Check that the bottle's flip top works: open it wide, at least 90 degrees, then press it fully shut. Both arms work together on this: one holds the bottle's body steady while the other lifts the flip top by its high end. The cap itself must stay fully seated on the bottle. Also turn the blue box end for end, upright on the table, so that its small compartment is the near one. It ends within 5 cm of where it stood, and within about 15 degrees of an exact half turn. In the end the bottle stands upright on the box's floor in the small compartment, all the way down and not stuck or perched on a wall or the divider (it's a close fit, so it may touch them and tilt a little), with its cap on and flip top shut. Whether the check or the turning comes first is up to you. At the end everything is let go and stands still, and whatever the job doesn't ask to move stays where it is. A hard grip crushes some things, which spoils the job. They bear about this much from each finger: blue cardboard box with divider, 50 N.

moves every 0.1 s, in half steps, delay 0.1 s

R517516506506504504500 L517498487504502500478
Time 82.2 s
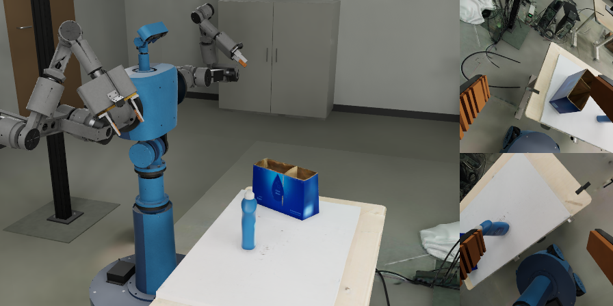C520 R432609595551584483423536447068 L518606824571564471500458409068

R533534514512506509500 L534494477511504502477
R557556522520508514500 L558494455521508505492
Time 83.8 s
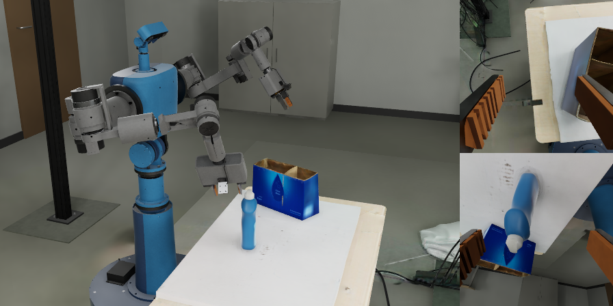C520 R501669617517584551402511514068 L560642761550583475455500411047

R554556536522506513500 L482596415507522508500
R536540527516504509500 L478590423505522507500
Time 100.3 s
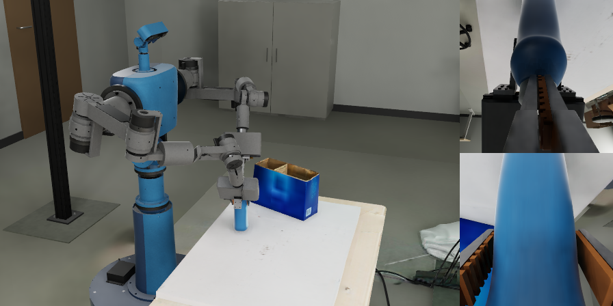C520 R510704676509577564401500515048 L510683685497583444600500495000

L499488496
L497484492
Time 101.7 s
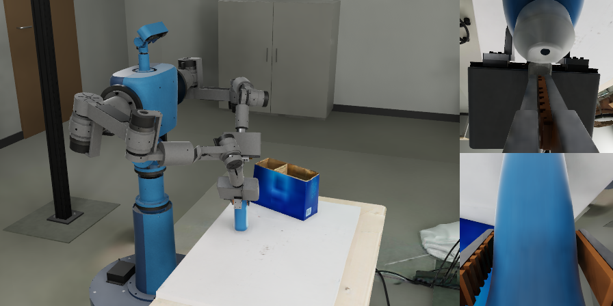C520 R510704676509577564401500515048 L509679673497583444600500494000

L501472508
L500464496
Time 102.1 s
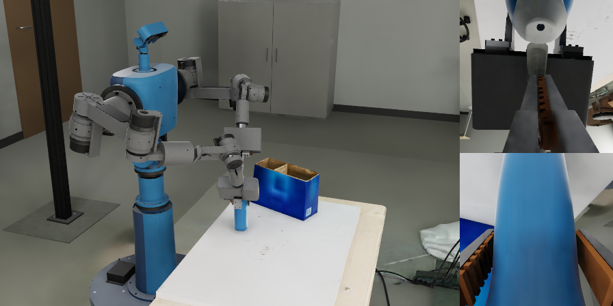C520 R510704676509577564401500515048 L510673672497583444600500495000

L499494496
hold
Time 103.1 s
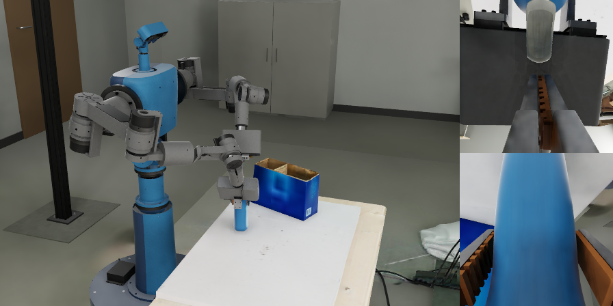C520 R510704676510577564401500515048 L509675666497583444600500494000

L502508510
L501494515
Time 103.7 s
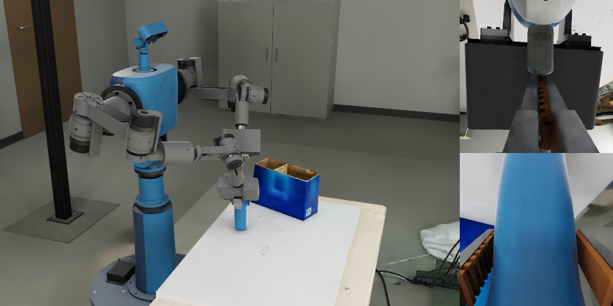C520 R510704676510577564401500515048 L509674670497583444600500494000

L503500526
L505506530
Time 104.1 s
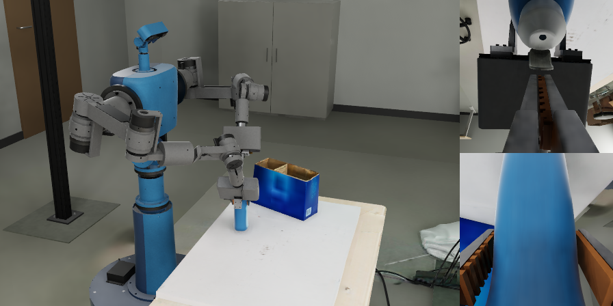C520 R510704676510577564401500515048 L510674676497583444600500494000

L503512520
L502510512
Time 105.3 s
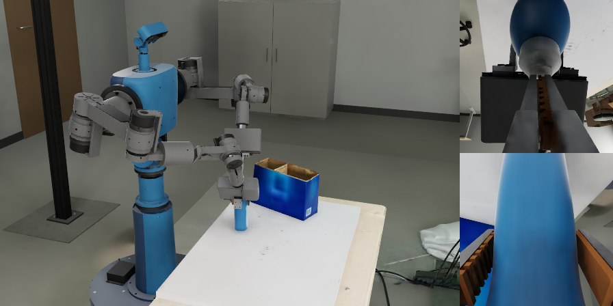C520 R510704676510577564401500515048 L510677680497583444600500494000

L500504500
L500504500
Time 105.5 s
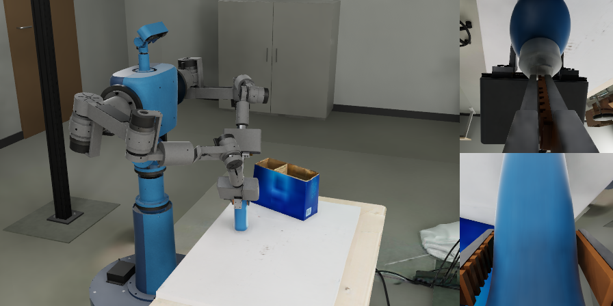C520 R510704676510577564401500515048 L510678680497583444600500494000

L500504500
L500500500
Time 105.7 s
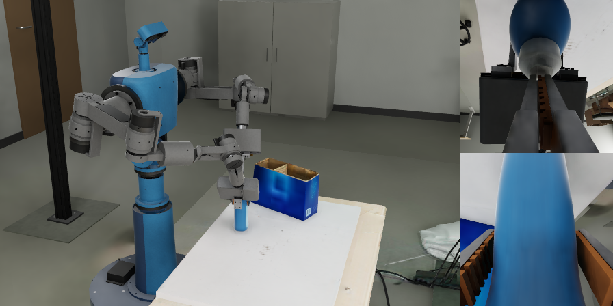C520 R510704676510577564401500515048 L510678679497582443600500494000

hold
hold
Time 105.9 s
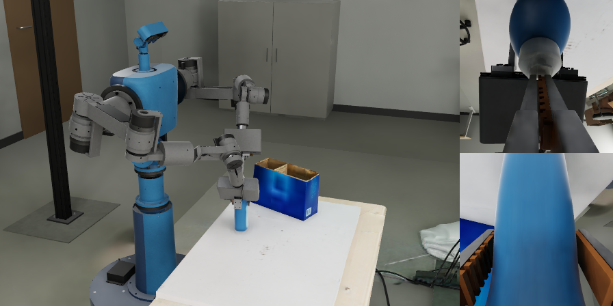C520 R510704676510577564401500515048 L510678679497582443600500494000

hold
L500492500
L500484500
L500492506502500499540
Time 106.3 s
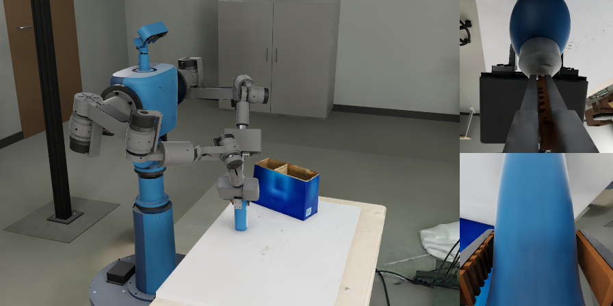C520 R510704676510577564401500515048 L510677679497582444600500494000

L500500513502500499540
L501502515503500501540
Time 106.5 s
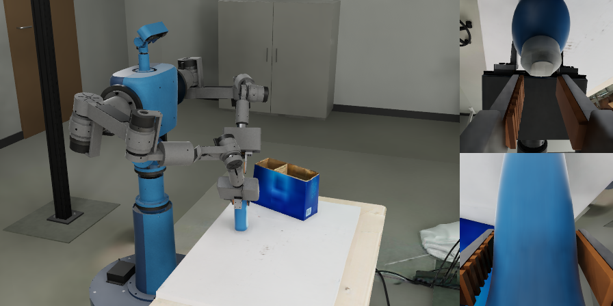C520 R510704676510577564401500515048 L510676680497583444600500494031

L504504516503500501528
L502504516502500499512
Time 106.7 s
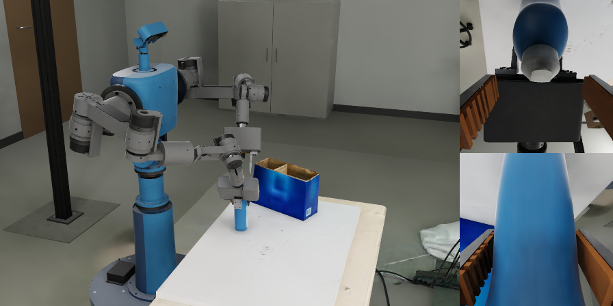C520 R510704676510577564401500515048 L510677682497583445600500494061

L501504515
L502504512
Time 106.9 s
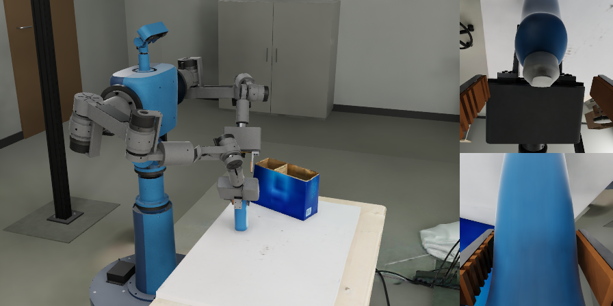C520 R510704676510577564401500515048 L510677684497584445600500494068

L502502512502500499500
L501516497
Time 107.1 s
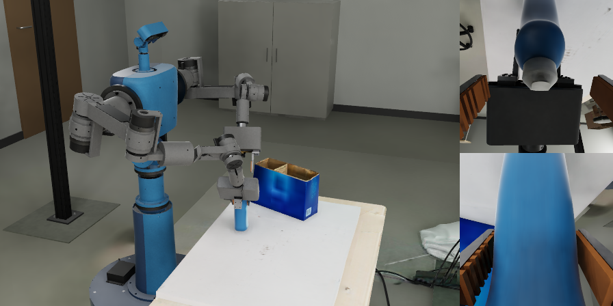C520 R510704676510577564401500515048 L510677685497584446600500494068

L500528483
L496536478
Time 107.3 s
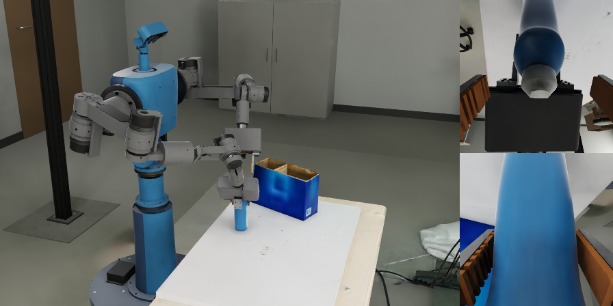C520 R510704676510577564401500515048 L510680684497584447600500494068

L497540475
L497540475
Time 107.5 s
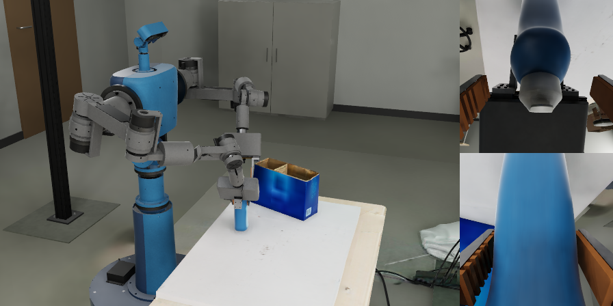C520 R510704676510577564401500515048 L510684682497584447600500494068

L497540475
L498530482
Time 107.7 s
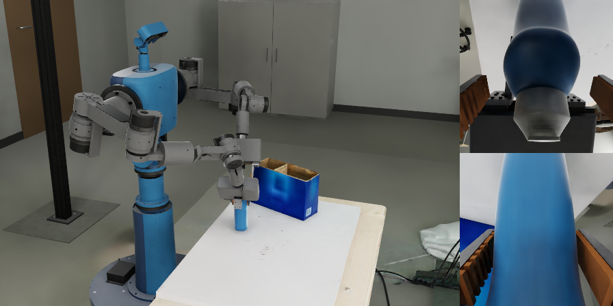C520 R510704676510577564401500515048 L510688679497585447600500494068

L497522486
L500512494500500500492
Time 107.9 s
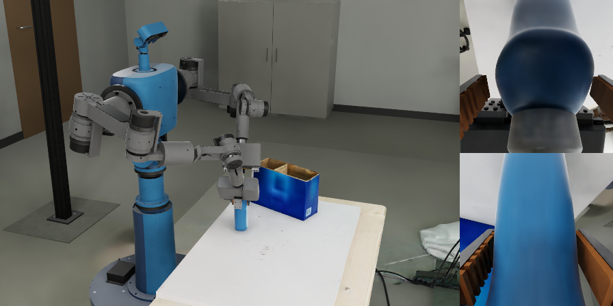C520 R510704676510577564401500515048 L510691678497585447600500494068

L499504498500500500492
L500500500500500500484
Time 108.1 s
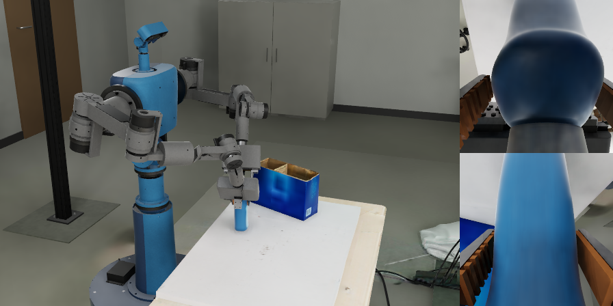C520 R510704676510577564401500515048 L510692677497585447600500494063

L500500500500500500484
L500498500500500500484
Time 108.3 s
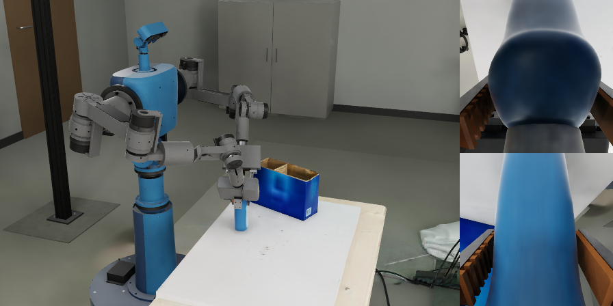C520 R510704676510577564401500515048 L510692677497585447600500494053

L500498500500500500484
L500500500500500500492
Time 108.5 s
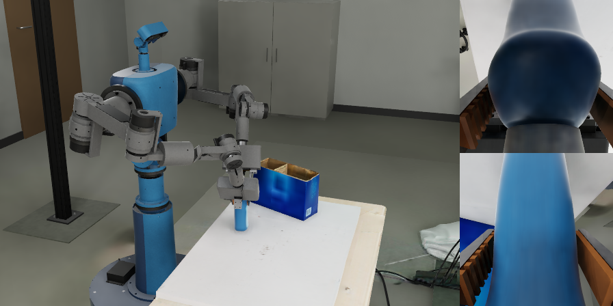C520 R510704676510577564401500515048 L510692677497585447600500494052

L500500500500500500492
L500500500500500500492
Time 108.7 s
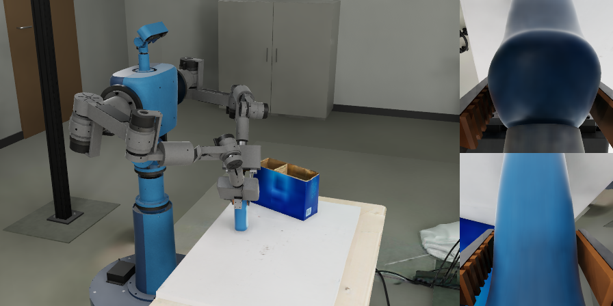C520 R510704676510577564401500515048 L510692677497585447600500494052

hold
hold
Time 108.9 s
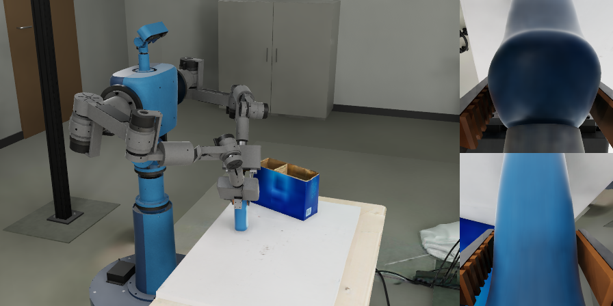C520 R510704676510577564401500515048 L510692677497585447600500494052

hold
R500500500500500500522
R500500500500500500522
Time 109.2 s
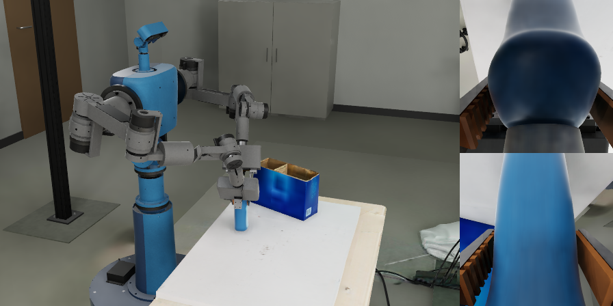C520 R510704676510577564401500515054 L510692677497585447600500494052

R500500500500500500507
hold
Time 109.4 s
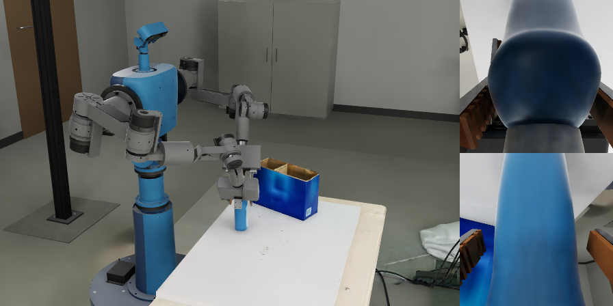C520 R510704676510577563401500515068 L510692677497585447600500494052

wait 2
R499484485
R496466472
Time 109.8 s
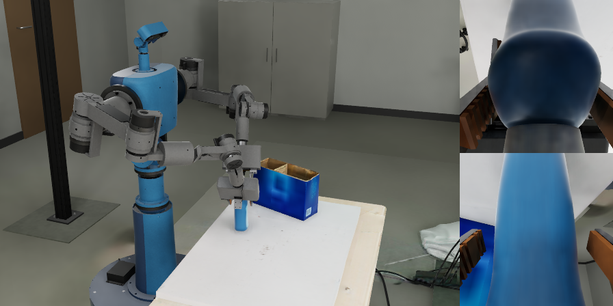C520 R510704676509577564401500514068 L510692677497585447600500494052

R495442451
R492426439
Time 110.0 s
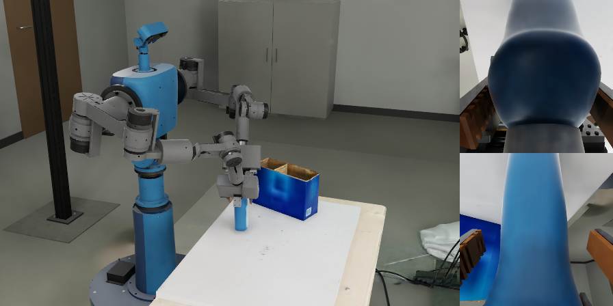C520 R509699672509577564401500514068 L510692677497585447600500494052

R495430440 L500478500
R494442449 L500456500
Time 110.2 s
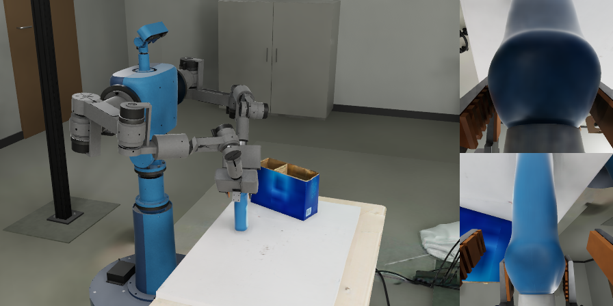C520 R508692666509577564401500514068 L510692677497585447600500494052

R495458463 L499422498
R497472475 L500398500
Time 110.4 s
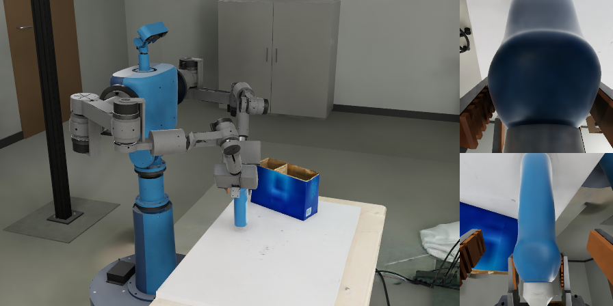C520 R508686661509577564401500515068 L510686677497585447600500494052

R498486490 L500382500
R501496497 L500376500
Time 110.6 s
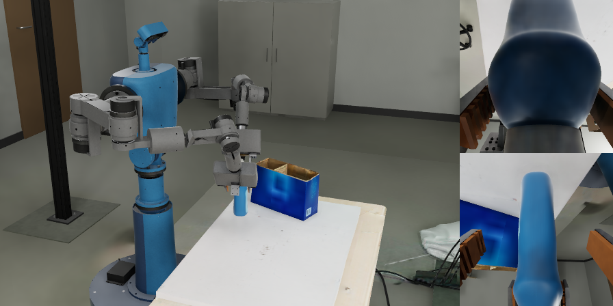C520 R507684659509577564401500515068 L510674677497585447600500494052

L505376507
L510376516
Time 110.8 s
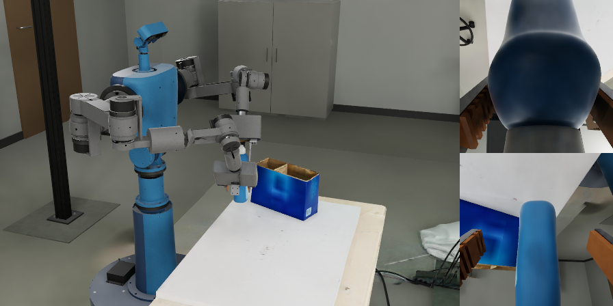C520 R507684659510577564401500515068 L510661678497585447600500494052

L531406550500496500490
L550438584500492500490
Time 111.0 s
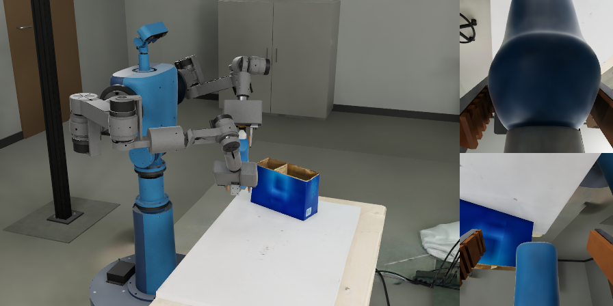C520 R508684659510577564401500515068 L511649681497585447600500494052

L563470602500492500490
L566490606500492500490
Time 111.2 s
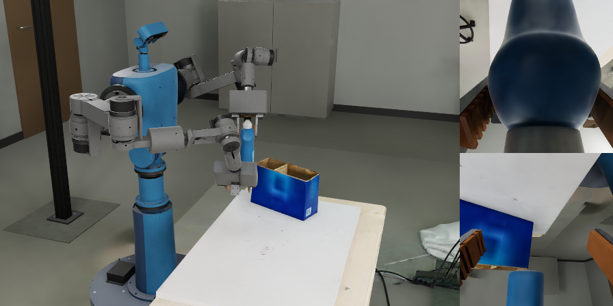C520 R507684659510577564401500515068 L517644691499585447600500497052

L567500607500490500490
L563502609498492501490
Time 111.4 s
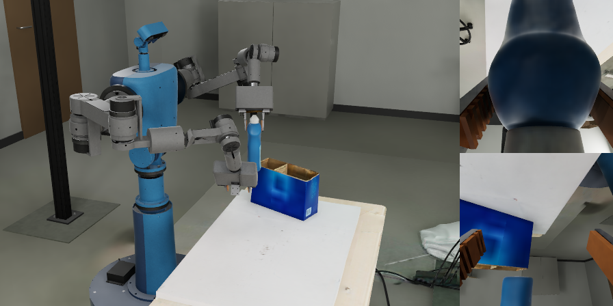C520 R507684659510577564401500515068 L524644702500585447600500500052

L560500599498492501490
L555500593500492500490
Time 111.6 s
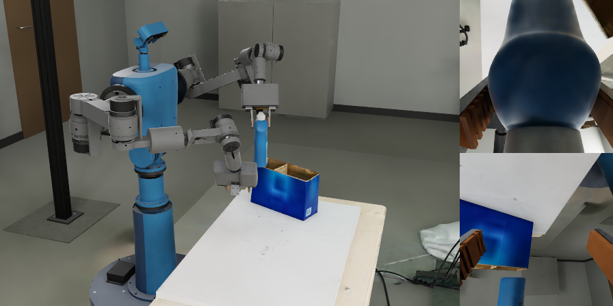C520 R507684659510577564401500515068 L530644713501585447600500503052

L547502576
L537504561500496500490
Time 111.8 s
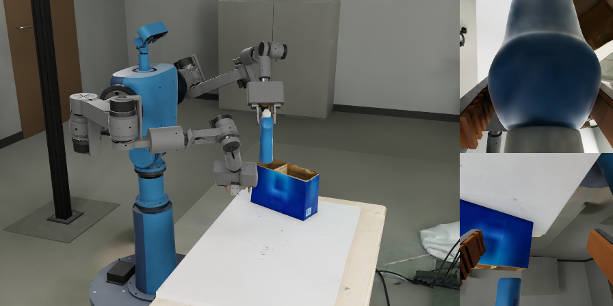C520 R507684659510577564401500515068 L536644723503585447600500505052

L523512539
L511522517
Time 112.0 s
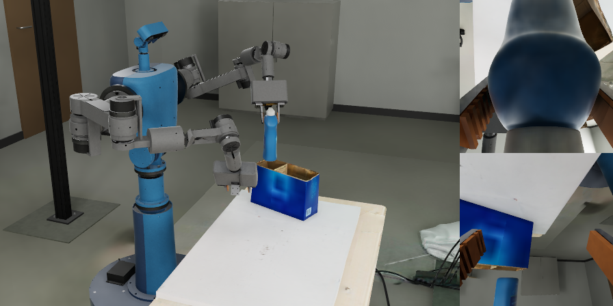C520 R507684659510577564401500515068 L540645728504585447600500507052

L504514505
hold
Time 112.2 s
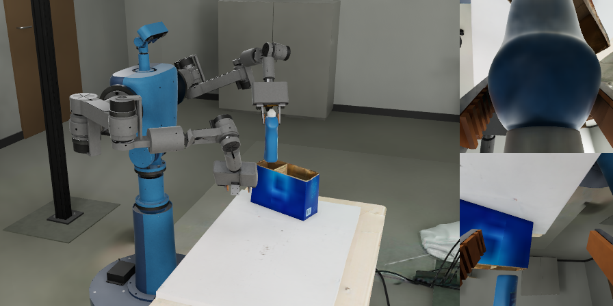C520 R507684659510577564401500515068 L540647730503585447600500507052

hold
hold
